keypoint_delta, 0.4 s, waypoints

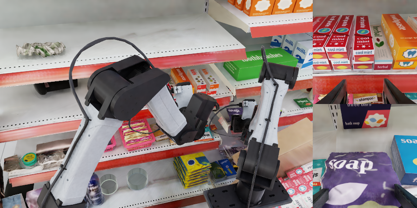R 352 733 823, -6 37 93, 100 0 6, 63. L 62 545 681, -23 23 95, 97 -1 24, 39. Camera 605, 0 63 78, 100 0 0

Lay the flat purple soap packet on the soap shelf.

R500503500507503500495506497 L501499500494503499502502501
